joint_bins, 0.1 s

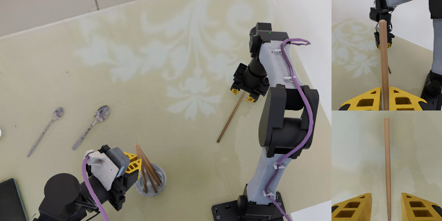R joints -15 120 87 -71 -7 26, 329 -298 33, -19 17 -97, -66 -75 0, 27. L joints -33 38 53 -38 26 -2, 157 38 316, 44 -82 -35, -82 -53 20, 4. Camera 51 -4 1060, 26 -5 -96, -20 -98 0

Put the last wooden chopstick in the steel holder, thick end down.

128 128 127 129 128 128 77 128 127 127 127 128 128 0
